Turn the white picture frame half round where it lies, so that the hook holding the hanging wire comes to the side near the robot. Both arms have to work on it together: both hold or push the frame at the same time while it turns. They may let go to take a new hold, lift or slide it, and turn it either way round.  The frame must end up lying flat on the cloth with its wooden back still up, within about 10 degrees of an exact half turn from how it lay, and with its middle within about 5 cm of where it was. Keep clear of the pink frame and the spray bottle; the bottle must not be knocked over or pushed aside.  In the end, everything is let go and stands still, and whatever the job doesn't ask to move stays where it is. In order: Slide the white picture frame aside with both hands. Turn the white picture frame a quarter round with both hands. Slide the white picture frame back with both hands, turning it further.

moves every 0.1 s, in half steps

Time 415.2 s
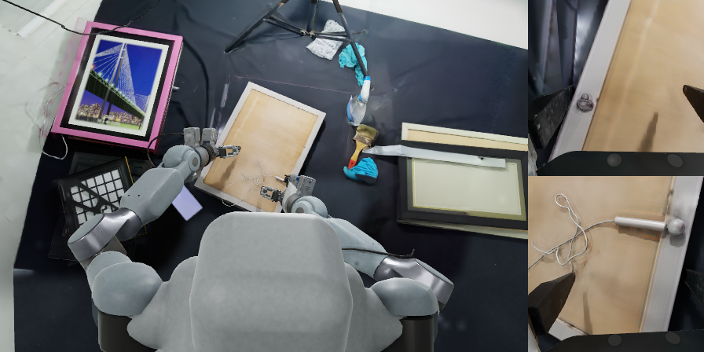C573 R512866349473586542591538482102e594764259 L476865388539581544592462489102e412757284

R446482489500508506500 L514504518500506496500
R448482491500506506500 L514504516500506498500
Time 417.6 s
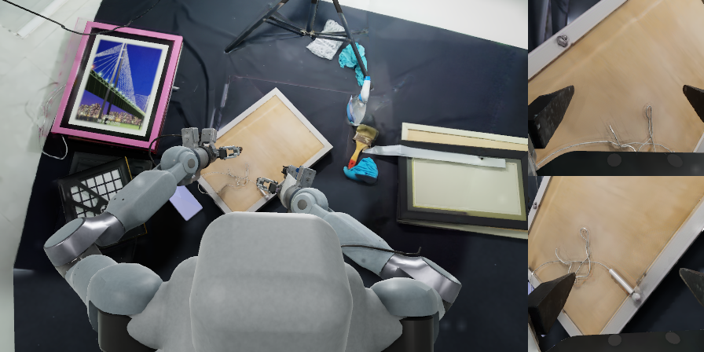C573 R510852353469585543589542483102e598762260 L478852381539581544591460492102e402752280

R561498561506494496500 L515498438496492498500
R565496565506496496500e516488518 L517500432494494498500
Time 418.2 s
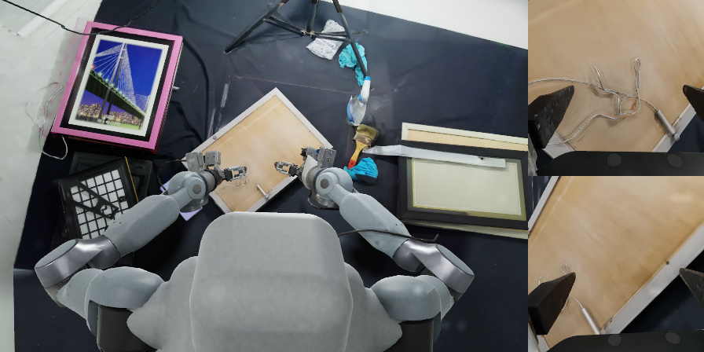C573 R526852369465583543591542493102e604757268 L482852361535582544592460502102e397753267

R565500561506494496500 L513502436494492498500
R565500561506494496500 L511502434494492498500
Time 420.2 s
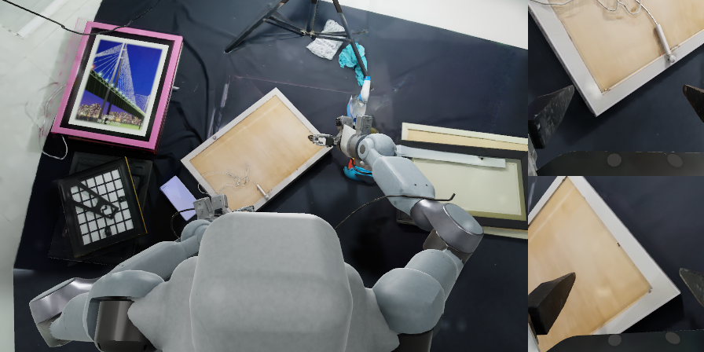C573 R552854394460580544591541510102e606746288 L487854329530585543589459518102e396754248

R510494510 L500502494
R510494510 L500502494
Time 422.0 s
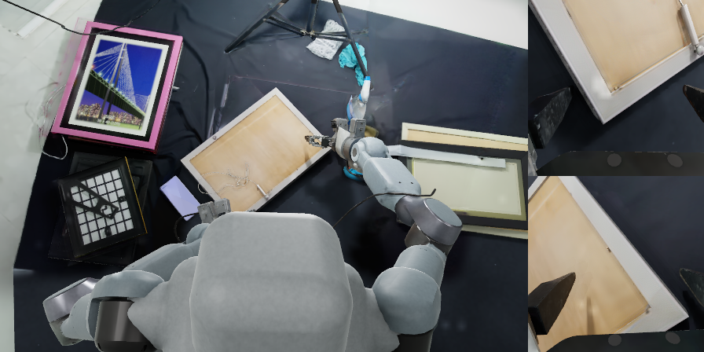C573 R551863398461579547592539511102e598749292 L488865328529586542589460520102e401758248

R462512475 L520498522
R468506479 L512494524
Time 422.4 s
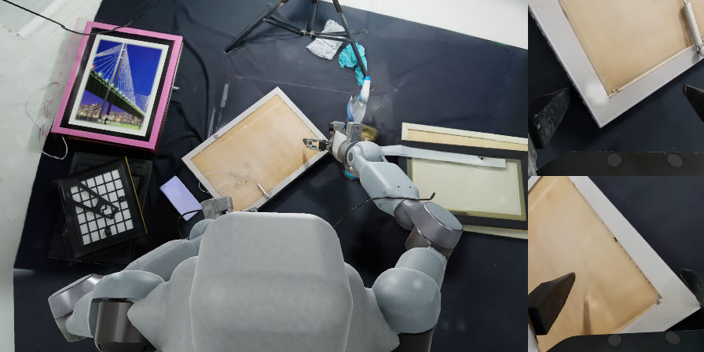C573 R550865396464580548593536509102e599750290 L489866330528587541590462520102e403759251

R475504462494500504500 L491488544506504498500
R471504446494500504500 L475488560508508498500
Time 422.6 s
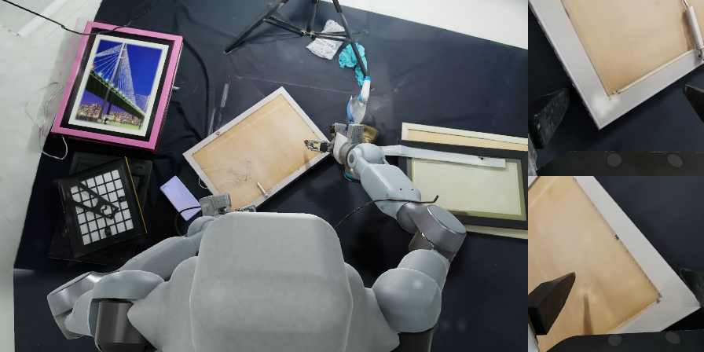C573 R551865393465580548593536507102e601750287 L487866333528587541591462517102e402759252

R469504433494500506500 L463488571508510496500
R465504429494500506500 L463488573508508496500e488490520
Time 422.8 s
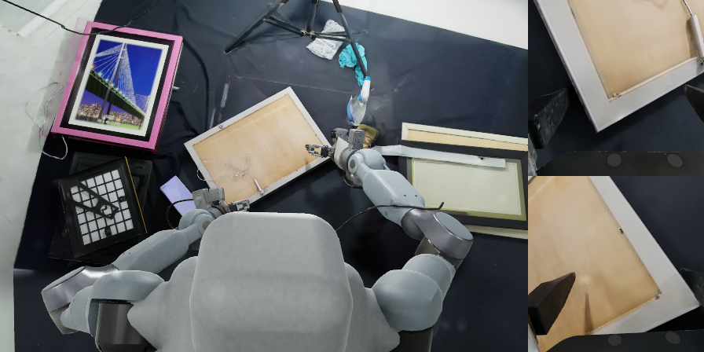C573 R552865389466581548593536505102e604750283 L482867339530586541592462514102e400757255

R459504423492502506500 L469488572508508498500e494494520
R455502419492502506500 L473488572508510496500
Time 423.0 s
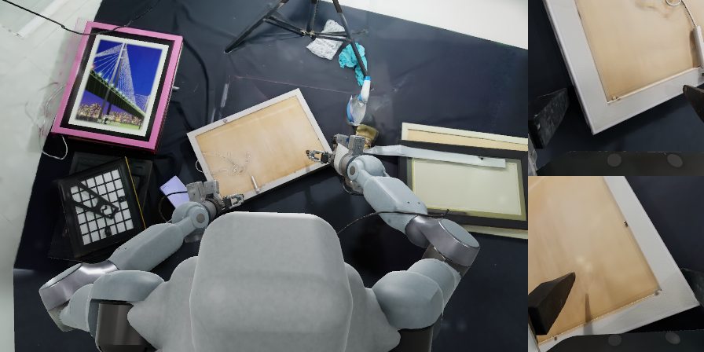C573 R552865383468582547594535502102e607751279 L477867344531586541592462510102e399756257

R449502419494500506500 L471488572508510496500
R439500419494500508500 L473488574506510496500
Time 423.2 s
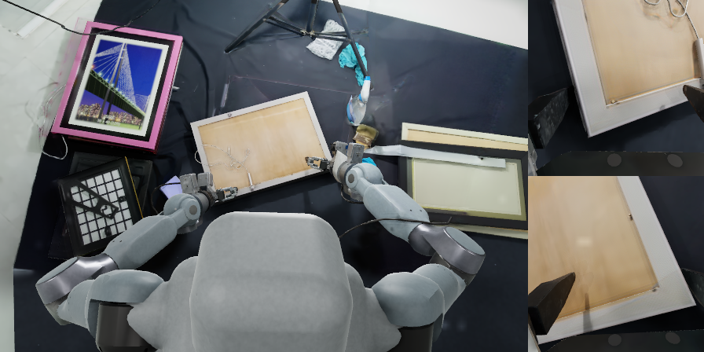C573 R551865377469583547594535500102e609751275 L472867351532585542593463506102e398755260

R437498419494502508500 L481488574506510496500
R435498419494502508500 L483488574506510496500
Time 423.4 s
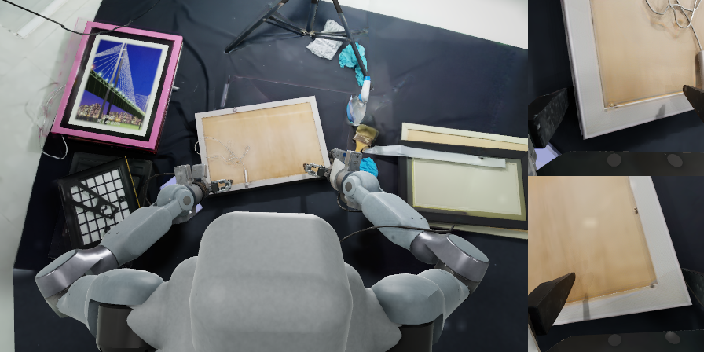C573 R549865370470583547594535497102e611751271 L468867358532585542593463503102e398754264

R431496427494502508500 L493490572506510496500
R431494433494502510500 L499490574506508494500
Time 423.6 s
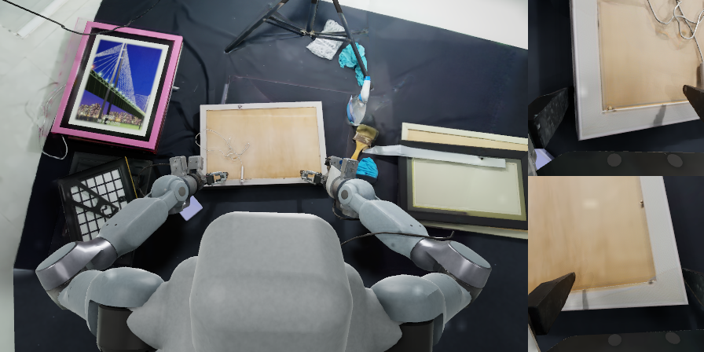C573 R546865364471584546593535494102e611752268 L464867365533584543593464499102e399754268

R433492437494504510500 L507492570504508494500
R437492449496504508500e489518466 L517492568504508494500
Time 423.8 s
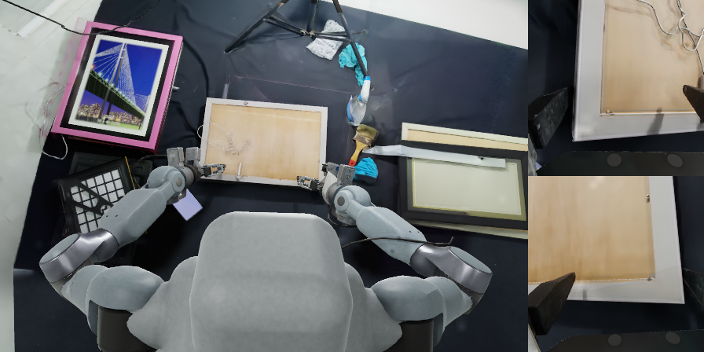C573 R544866360472584546593536491102e612752265 L463867370534584543593464497102e400754271

R437490457496504508500e484520470 L521492572504508494500
R439490463496504508500 L523494570502508494500
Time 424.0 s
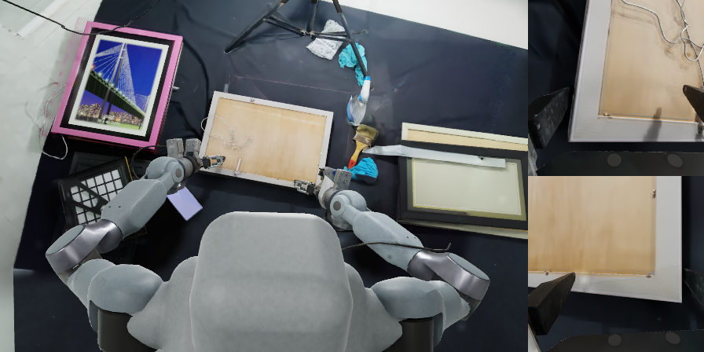C573 R541866356473585545593536488102e610754262 L462867379535583544593463494102e403754278

R440488473496504508500 L529494570502506494500
R446488481496504508500 L535494571502506494500
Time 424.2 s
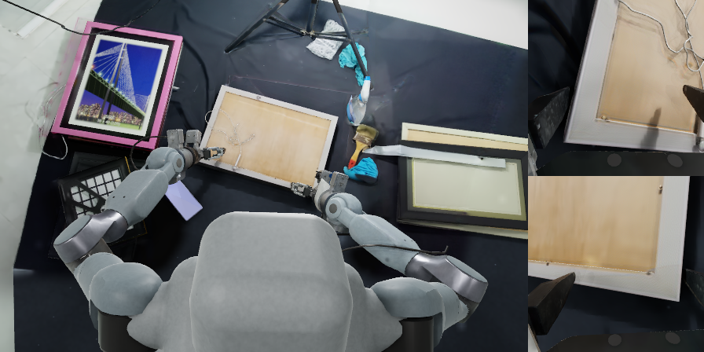C573 R539866354474586544592536485102e610755260 L463866387536582544593463492102e407754284

R452488487498504508500 L537494565502508494500
R458488495500504508500 L541494563502504496500
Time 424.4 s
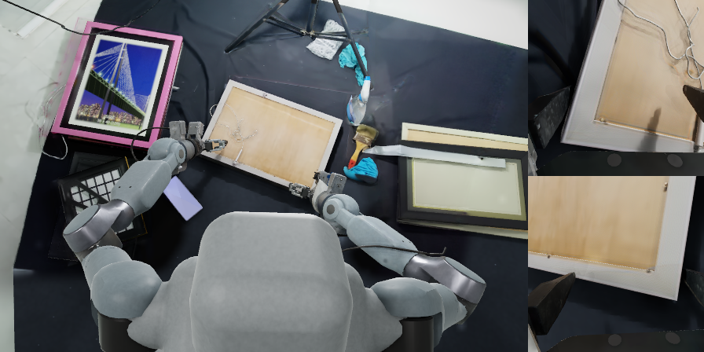C573 R537865353474586544591536483102e609755260 L465866394537581545592463491102e412754289

R462488503498502508500 L543496565502498496500
R468490507498502506500 L543496559
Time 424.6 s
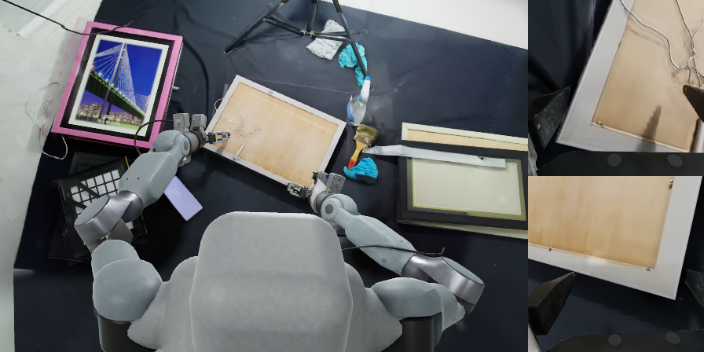C573 R536865353474586544591537481102e608756260 L466866399536581546593463491102e416754293

R472490510 L537496545502492496500
R474488512500500506500 L531496535502486496500
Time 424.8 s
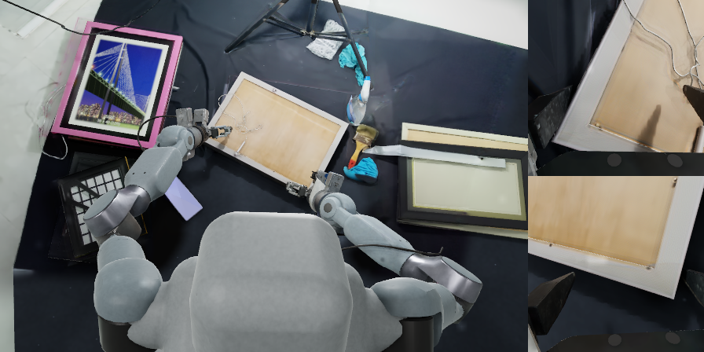C573 R535865353474586543591537480102e607756260 L468866406534581548593464495102e421754297

R480490510 L528496520502492494500
R482490508 L524496510500498494500
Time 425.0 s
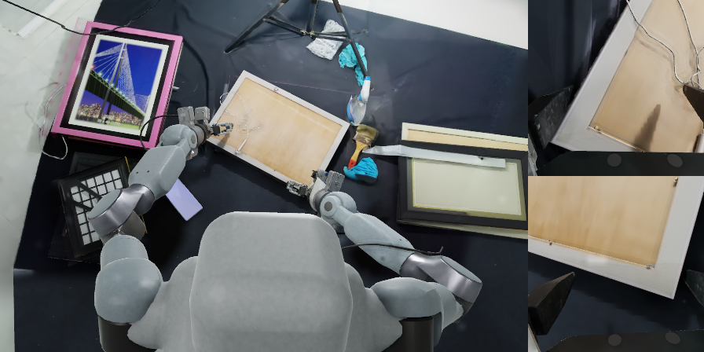C573 R535865354474586543591537480102e608756261 L469866408533580550593463497102e423754298

R504486494 L496486516
R528482482 L470478526
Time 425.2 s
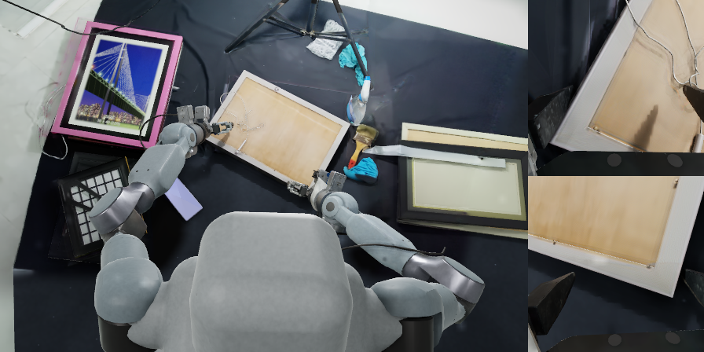C573 R537864353472586544590539481102e609755260 L469865409535580549592461497102e423754299

R526488484 L470480524
R508456484 L476450506
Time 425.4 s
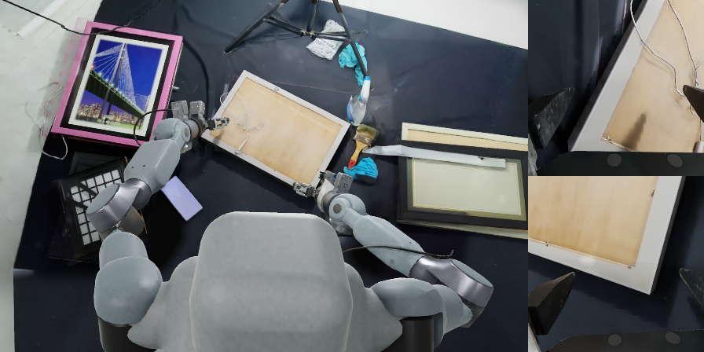C573 R540862352473586544590539480102e613753258 L465863410534580549592462498102e420752299

R490412484 L496414486
R490398476e539470463 L506394470502506498500
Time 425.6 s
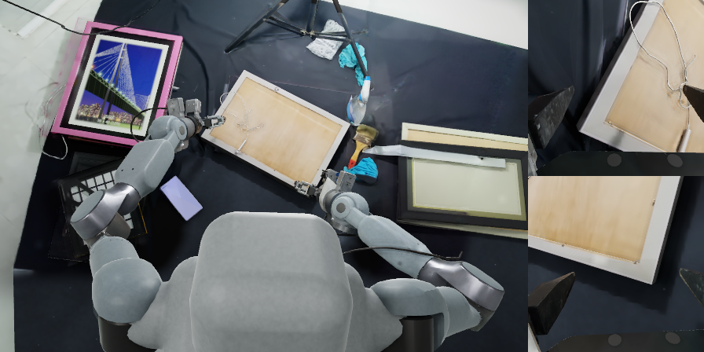C573 R541853351473586544590538480102e616750256 L463854408534581549593463498102e413751294

R489406462e535470457 L517400448502512496500
R491428446500498502500 L513422432500512496500
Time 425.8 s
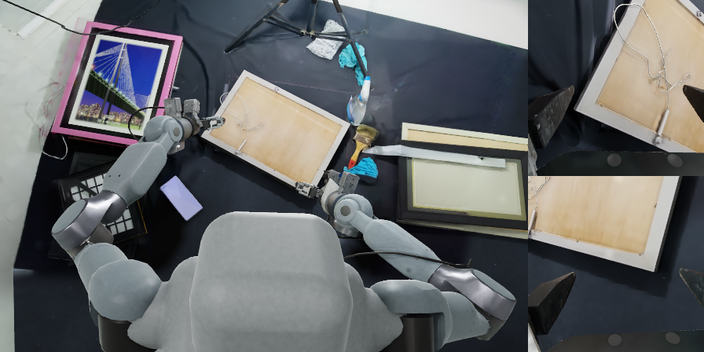C573 R541844346473586544590539480102e620746251 L464845402536581547592462495102e404749289

R493438448502496502500 L509432430498512498500
R493462462 L509456452498508498500e448466481
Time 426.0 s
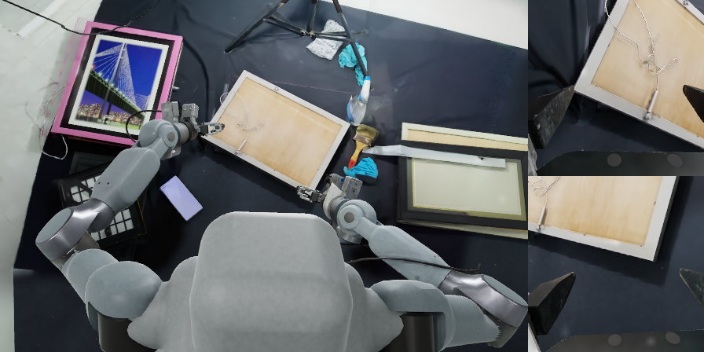C573 R541839342472585544590539482102e623743249 L464840395538581545592461492102e399747285

R492482480 L506476480e466468501
R496494490 L502492492
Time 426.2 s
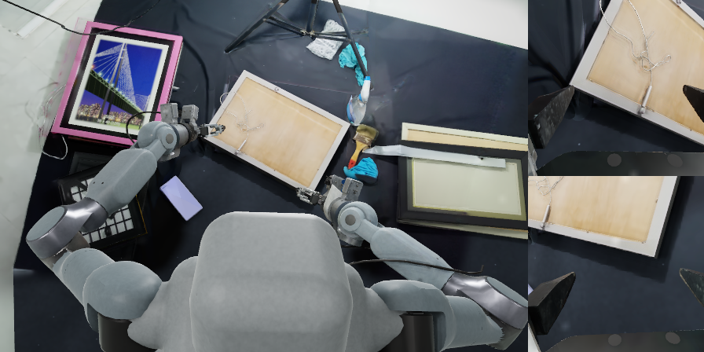C573 R541837341472585545590539482102e624742248 L465838393539581545592461491102e396744285

R496498492 L500496498
R496500494 L500496502
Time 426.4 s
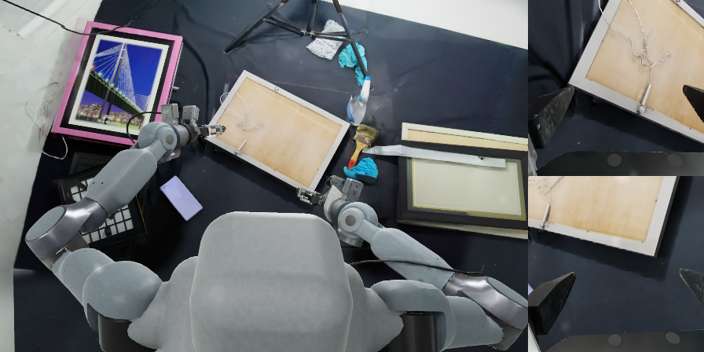C573 R541837341472585544590539482102e624742248 L465838393539581545592461491102e395744285

R496500496 L498496502
R496500496 L496496502
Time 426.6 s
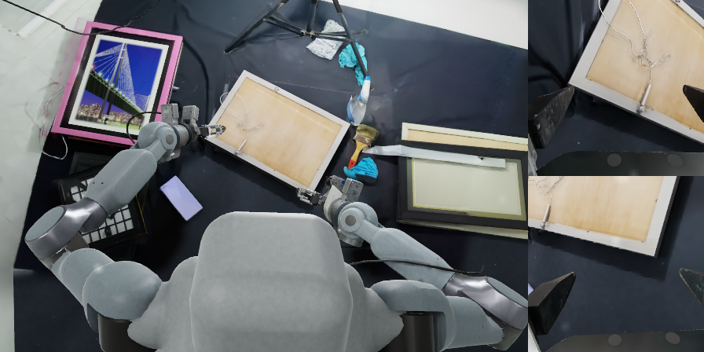C573 R541837341472585544590539482102e624742248 L465838393539581545592461491102e395744285

R498500496 L498498502
R498500496
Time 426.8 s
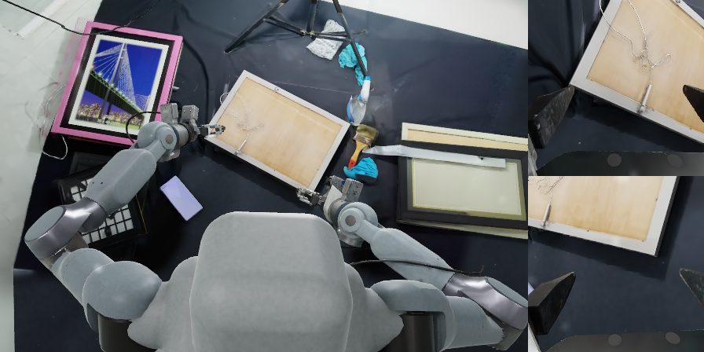C573 R540837340472585544590539482102e624742248 L464838393539581545592461491102e395744285

hold
hold
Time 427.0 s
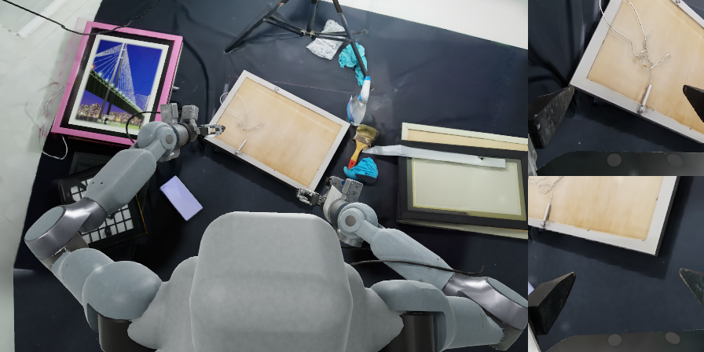C573 R540837340471585544590540482102e624742248 L464838393539581545592461491102e395744285

hold
hold
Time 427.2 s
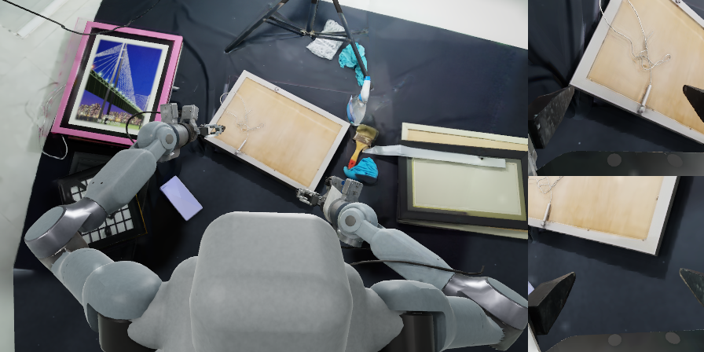C573 R540837340471585544590540482102e624742248 L464838393539581545592461491102e395744285

hold
hold
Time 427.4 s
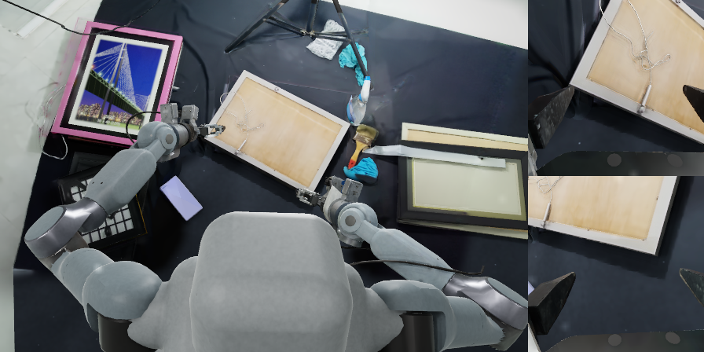C573 R540837340471585544590540482102e624742248 L465838393539581545592461491102e395744285

hold
hold
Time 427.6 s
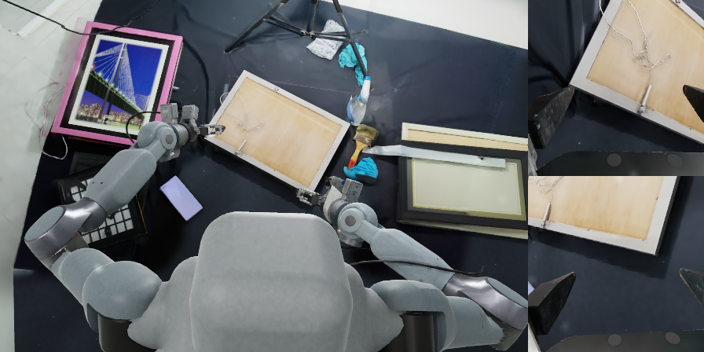C573 R540837340471585544590540482102e624742248 L465838393539581545592461491102e395744285

hold
hold
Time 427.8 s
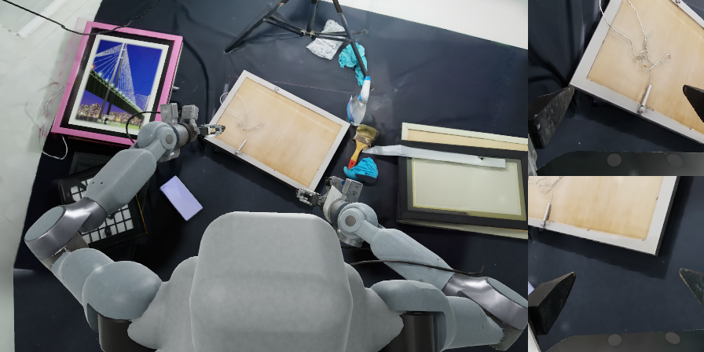C573 R540837340471585544590540482102e624742248 L465838393539581545592461491102e395744285

hold
hold
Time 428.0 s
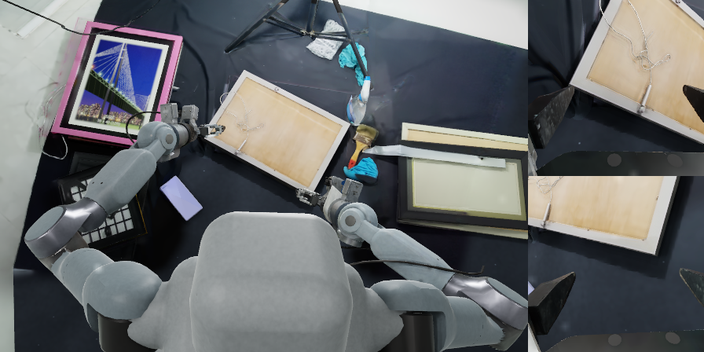C573 R540837340471585544590540482102e624742248 L465838393539581545592461491102e395744285

done
